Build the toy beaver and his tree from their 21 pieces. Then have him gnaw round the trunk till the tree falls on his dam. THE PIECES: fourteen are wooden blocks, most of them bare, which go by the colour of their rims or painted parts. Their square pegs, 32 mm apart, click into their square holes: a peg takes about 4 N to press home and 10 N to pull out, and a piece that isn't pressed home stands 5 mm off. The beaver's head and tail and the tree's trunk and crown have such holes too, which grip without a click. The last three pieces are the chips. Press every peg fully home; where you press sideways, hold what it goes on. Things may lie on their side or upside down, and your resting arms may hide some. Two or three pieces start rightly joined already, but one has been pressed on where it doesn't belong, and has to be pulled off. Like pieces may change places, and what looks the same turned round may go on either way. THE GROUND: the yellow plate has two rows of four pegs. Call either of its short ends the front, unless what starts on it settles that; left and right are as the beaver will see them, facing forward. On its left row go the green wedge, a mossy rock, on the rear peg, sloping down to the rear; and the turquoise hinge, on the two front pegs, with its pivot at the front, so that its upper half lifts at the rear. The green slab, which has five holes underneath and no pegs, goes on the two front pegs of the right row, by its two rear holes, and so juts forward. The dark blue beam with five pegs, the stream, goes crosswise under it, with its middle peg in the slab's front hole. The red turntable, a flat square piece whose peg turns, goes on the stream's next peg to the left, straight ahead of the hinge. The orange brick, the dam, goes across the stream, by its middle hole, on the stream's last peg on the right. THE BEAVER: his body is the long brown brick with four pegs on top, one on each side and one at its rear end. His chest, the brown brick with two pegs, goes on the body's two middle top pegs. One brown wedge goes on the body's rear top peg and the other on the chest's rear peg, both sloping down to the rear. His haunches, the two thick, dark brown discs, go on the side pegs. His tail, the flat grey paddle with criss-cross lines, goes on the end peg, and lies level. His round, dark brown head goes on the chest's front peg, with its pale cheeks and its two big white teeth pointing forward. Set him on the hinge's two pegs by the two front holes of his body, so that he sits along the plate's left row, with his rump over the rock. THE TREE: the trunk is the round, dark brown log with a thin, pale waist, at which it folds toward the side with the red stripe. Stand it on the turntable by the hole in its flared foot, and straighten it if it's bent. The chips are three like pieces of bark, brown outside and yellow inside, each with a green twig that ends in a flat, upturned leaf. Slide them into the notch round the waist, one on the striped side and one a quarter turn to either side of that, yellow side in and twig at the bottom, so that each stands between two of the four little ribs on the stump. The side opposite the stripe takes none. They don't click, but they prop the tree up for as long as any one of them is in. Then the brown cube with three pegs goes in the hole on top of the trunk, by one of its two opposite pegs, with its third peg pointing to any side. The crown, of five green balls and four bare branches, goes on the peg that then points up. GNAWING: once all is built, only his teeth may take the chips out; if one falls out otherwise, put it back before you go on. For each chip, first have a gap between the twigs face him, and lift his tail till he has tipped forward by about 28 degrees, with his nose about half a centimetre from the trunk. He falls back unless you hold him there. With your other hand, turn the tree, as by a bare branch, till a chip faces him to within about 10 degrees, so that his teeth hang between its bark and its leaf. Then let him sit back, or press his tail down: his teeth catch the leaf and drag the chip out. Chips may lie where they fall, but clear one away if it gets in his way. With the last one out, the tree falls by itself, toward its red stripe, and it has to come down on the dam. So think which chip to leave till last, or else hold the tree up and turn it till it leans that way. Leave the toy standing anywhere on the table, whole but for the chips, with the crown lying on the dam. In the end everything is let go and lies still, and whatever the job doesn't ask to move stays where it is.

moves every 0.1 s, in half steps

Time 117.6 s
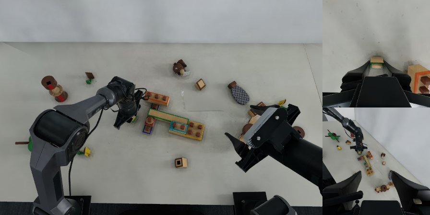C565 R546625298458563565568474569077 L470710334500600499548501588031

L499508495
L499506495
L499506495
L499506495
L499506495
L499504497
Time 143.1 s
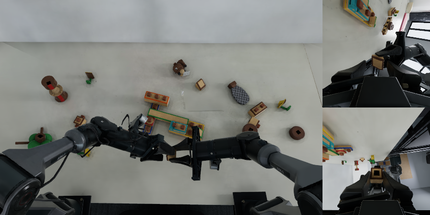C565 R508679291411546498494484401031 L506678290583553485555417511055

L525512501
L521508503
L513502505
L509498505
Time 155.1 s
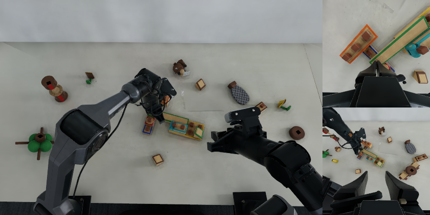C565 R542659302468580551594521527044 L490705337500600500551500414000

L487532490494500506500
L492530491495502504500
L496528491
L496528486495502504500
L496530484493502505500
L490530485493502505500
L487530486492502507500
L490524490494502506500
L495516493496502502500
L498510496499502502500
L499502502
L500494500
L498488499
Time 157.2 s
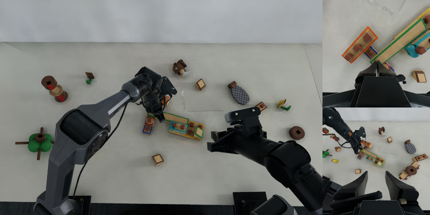C565 R542659302468580551594521527044 L491704338500600500551500414000

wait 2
L501504498
L503508495
L501514494
L499522490
L495530485496500502500
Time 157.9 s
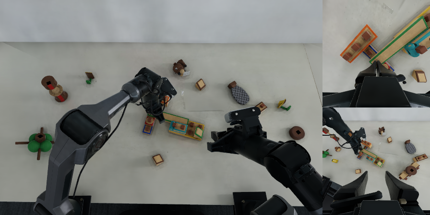C565 R542659302468580551594521527044 L490705337499600499551500414000

L495532485495500504500
L494528487491500504500
L491532488487500506500
L491532488489500503500
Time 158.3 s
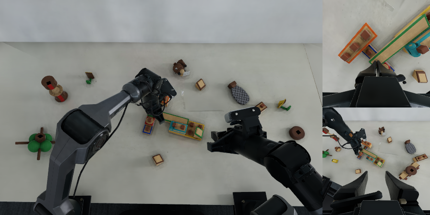C565 R542659302468580551594521527044 L490706337499600498551499414000

L493530489492500498500
L496528486501500498500
L497528482506500501500
L496524484503500506500
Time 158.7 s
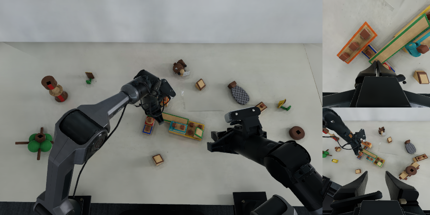C565 R542659302468580551594521527044 L490706337500600500551500414000

L495524485498500511500
L494524487491500508500
L492524491486498504500
L494524490489500503500
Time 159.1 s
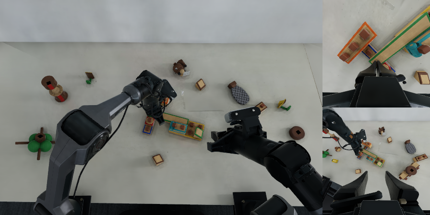C565 R542659302468580551594521527044 L490706337498600500551501414000

L499524486493500500500
L498524487
L496524486
L496524486
L496524486495500501500
L495524485495500501500
L495522485495500501500
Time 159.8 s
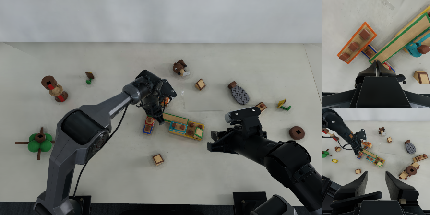C565 R542659302468580551594521527044 L490706337498600500551500414000

L494522487495500501500
L494522487494500503500
L494522487494500503500
L494520487494500503500
L494520487494500503500
L494520487495500504500
L494518490
L494518490
L494518490
L494518490
L494518490
L495518488
L495518488
L495518488
L498512492497500501500
L502506497
L504498500500500500500
L507490504503500499500
L506480506
L507468504
L507470504
L507472504
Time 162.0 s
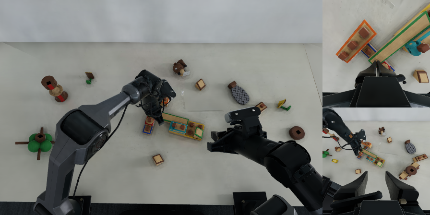C565 R542659302468580551594521527044 L489706336498600498551500414000

L508472509
L512472511505500496500
L512472511505500496500
L510476510505500496500
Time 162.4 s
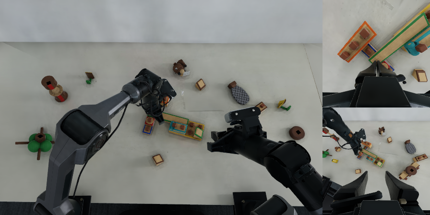C565 R542659302468580551594521527044 L490705336498600498551500414000

L508482507505500496500
L506486506
L504490505
L502496504
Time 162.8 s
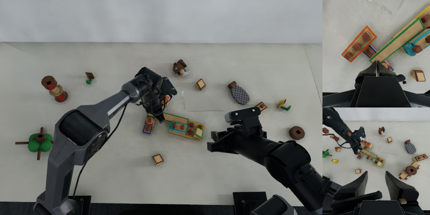C565 R542659302468580551594521527044 L491703337500600500551500414000

hold
hold
hold
R500500500500500500512 L501480498
R500500500500500500512 L502460497
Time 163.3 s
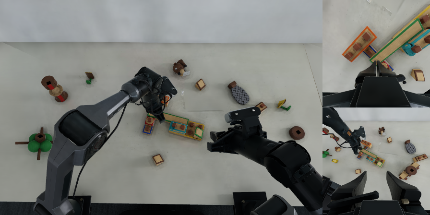C565 R542659302468580551594521527052 L491702337500600500551500414000

R500500500500500500506 L509430496513500489500
L517408494525502480500
R496508507498492492500 L514408476537502473500
R492516514497484482500 L510418459542502467500
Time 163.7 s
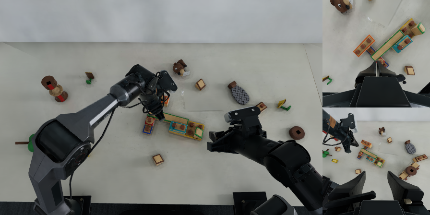C565 R542659303468580550594519529055 L493686334511598514550507414000

R485536526492464465500 L496440442541502466500
R482554536487448454500 L489452436541502466500
R477578544480428442500 L481466433538502466500
R473594547475416439500 L477474431535502467500
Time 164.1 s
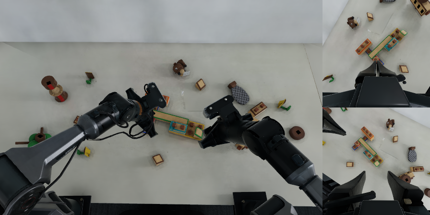C565 R538668310478591535583498556055 L490677323529589535550517415000

R475608543470410444500 L477484440529502470500
R481614537466410451500 L479492449523500476500
R488604525467420460500 L484498463517500482500
R493592517469430470500 L487500474514502487500
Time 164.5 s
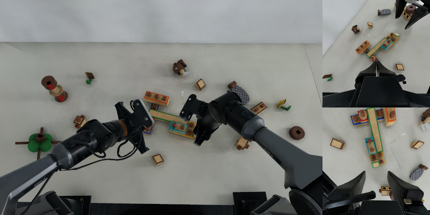C565 R535684316492599513549492587055 L487675315540580544551521417000

R498568508474450481500 L493502489508500493500
R501550503480464486500 L498504496
R504528498488482493500 L501504498
R505512496492492498500 L498506499
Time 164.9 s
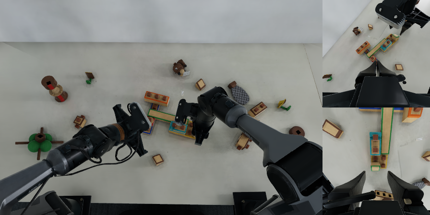C565 R534694318499600502527498596055 L486675313542577547552521417000

R505504496 L498506499
R505502496 L498506499
R504504493
R504504493
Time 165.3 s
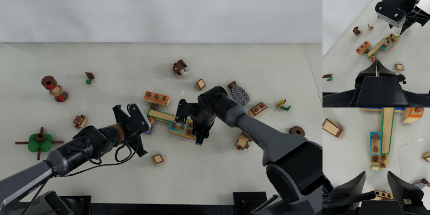C565 R534694318499600502525499597055 L486675313542577547552522418000

R503504495
R502502497
hold
hold
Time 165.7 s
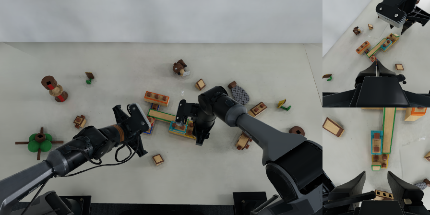C565 R534694318500600500526500597055 L486676313542577547552522418000

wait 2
R499512497
R499524497
R499536497
R499546497
R498546499
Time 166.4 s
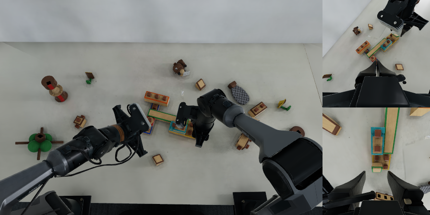C565 R534699317500600499526501596055 L486676313542577547552522418000

R497540498
R497532498
R497526498
R497518498
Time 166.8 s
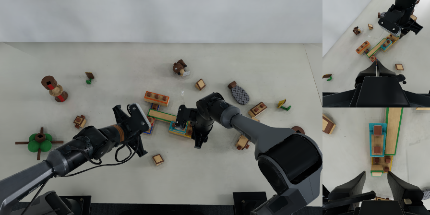C565 R534703317500600499526501596055 L486676313542577547552522418000

R497512498
R497508498
R498506496
R499504497
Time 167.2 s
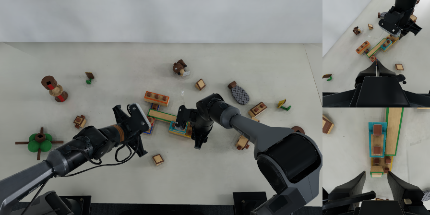C565 R534704317500600499527501596055 L486676313542577547552522418000

hold
hold
hold
R498500499500500500460
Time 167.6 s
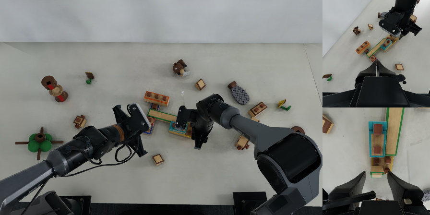C565 R534705317500600499526501596048 L486676313542577547552522418000

R498500499500500500460
R500500500500500500460
R500500500500500500470
R500500500500500500470
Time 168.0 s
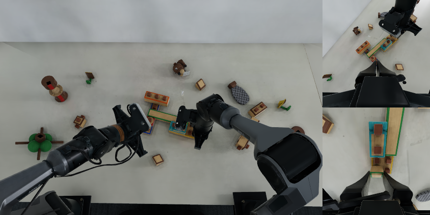C565 R534705317500600499526501596030 L486676313542577547552522418000

R500500500500500500470
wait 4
R503504495498500499490
R505508491
R507512488499500495490
R508516482498500492490
R510514483499500497490
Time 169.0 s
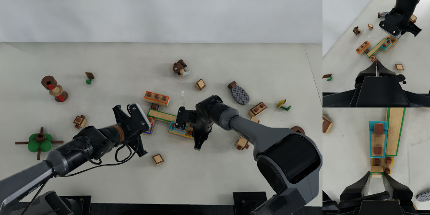C565 R534705317500600501526499596030 L486676313542577547552522418000

R512512486501502503490
R512510486493500505490
R511510488485500505490
R507510488482500499490
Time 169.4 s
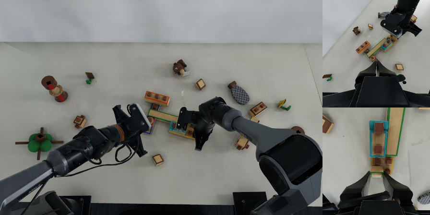C565 R534706317496600500526500596030 L486676313542577547552522418000

R504510489481498489490
R505510487488498484490
R507512488497500482490
R507514488502500489490
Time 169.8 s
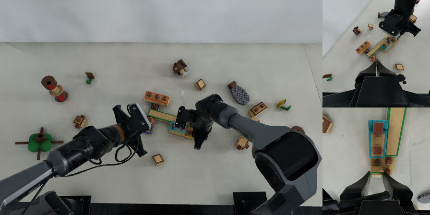C565 R534706317501600498527501596030 L486676313542577547552522418000

R510514487503500495490
R510514487500500500490
R511516485496500502490
R510516487493500500490
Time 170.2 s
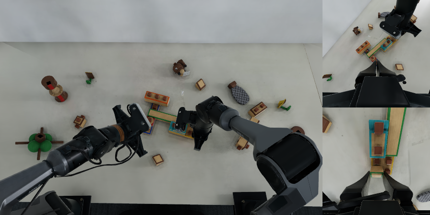C565 R534706317500600501526499596031 L486676313542577547552522418000

R508516486490500497490
R504508493495500497490
R499502502498500499490
R500498504
R500496504
R500496504
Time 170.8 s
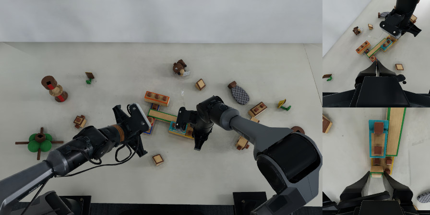C565 R534706317499600500527500596031 L486676313542577547552522418000

R498496503
R498496503
R500498504
R500498504
R500496504
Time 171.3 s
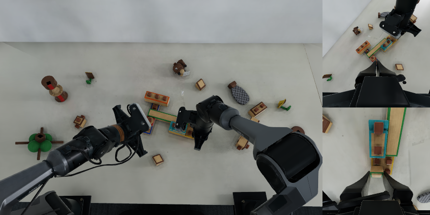C565 R534706317500600500526500596031 L486676313542577547552522418000

R498498503
R498498503
hold
hold
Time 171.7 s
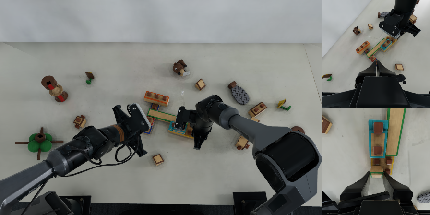C565 R534706317500600499526501596031 L486676313542577547552522418000

hold
R500500500502500501540
R500500500502500501540
R500482500502500501539
R500462500500500500519
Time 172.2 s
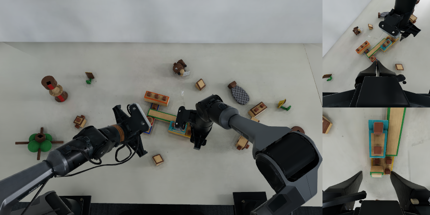C565 R534705317500600499526501596073 L486676313542577547552522418000

R523434497504490493500
R545412494505480487500
R601426489510452467500
R649446489512432447500
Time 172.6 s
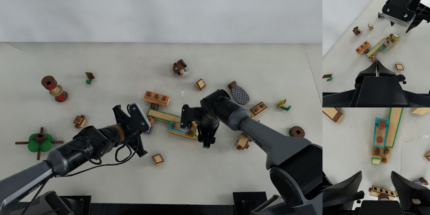C565 R542693317509600504511495599075 L486676313542577547552522418000

R676470491509422436500
R682482492505420431500
R655498499502430441500
R629508505499440449500
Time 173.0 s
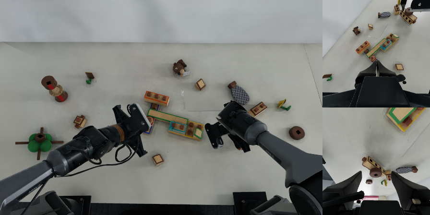C565 R569691315538591515468498595075 L486676313542577547552522418000

R581520512501462470500
R548526514504480486500
R524520511502492497500
R514514504
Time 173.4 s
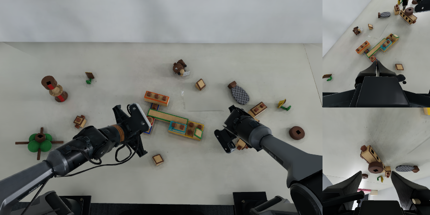C565 R576693317543587522456500590075 L486676313542577547552522418000

R508510498
R506508497
R506508497
R506506497
R506506497
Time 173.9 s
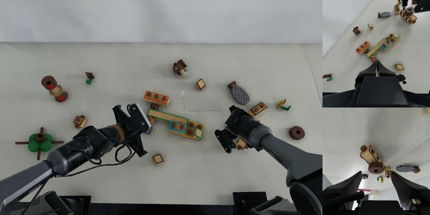C565 R576694317544587521456500590075 L486676313542577547552522418000

R505504496
hold
hold
hold
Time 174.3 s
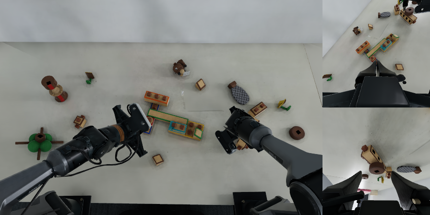C565 R577694317544587521455501590075 L486676313542577547552522418000

hold
R506508506
R511518509
R517528510
R517534510
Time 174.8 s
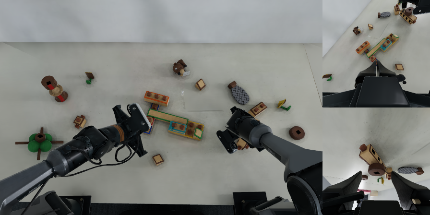C565 R579697318544587521455501589075 L486676313542577547552522418000

R516532509
R514530508
R512524507
R509518505
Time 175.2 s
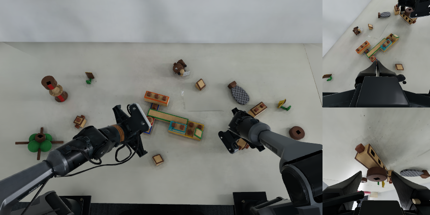C565 R581702319544587521455501589075 L486676313542577547552522418000

R505510503
R502504501
hold
hold
hold
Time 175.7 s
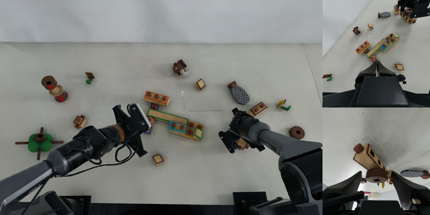C565 R582703320544587521455501589075 L486676313542577547552522418000

R500500500503500499460
R500500500501500498460
R500500500501500498460
R497500501500500500460
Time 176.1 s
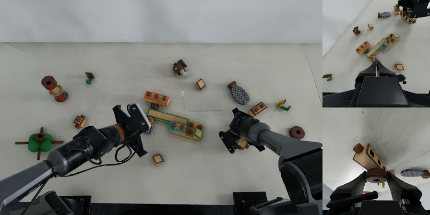C565 R582703320544587522455500590051 L486676313542577547552522418000

R498500499500500500460
R500500500500500500460
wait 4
R500482500 L500500500500500500540
R500464500 L500500500500500500540
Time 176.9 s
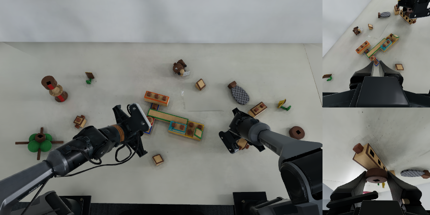C565 R582703319544587521455501589051 L486676313542577547552522418022

R496426495500502504490 L500500500500500500540
R490392494502502508490 L500500500500500500523
R459396472502524533490 L500500500500500500510
R431416447500544556490
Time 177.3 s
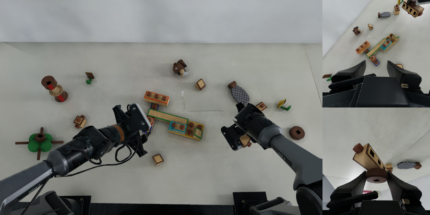C565 R578689317537591519461496592051 L486676313542577547552522418055

R406456430494566570490
R396484428489576575490
R392498435484584572490
R391500442481590570490
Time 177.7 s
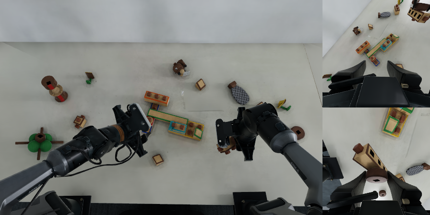C565 R563688306504600504505496600051 L486676313542577547552522418055

R392498447474592566490
R394494451470592561490
R398488460464594558490
R401484468461594556490
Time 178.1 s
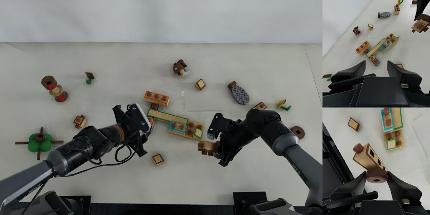C565 R547689297471595492552522583051 L486676313542577547552522418055

R408478479458594552490 L491514499490496501500
R412474489455592550490 L484528495479490504500
R421472501452592546490 L476552482458484506500
R428474509449592544490 L474568469440480507500
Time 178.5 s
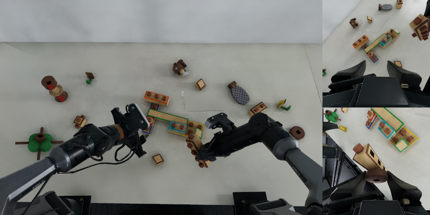C565 R533686293444582490574555538051 L483681311538584539557512419055

R438476520446592542490 L492566449420480495500
R446478526442592541490 L511558433407482486500
R458480533440590540490 L545526429403486465500
R466484536439590539490 L573498433405488448500
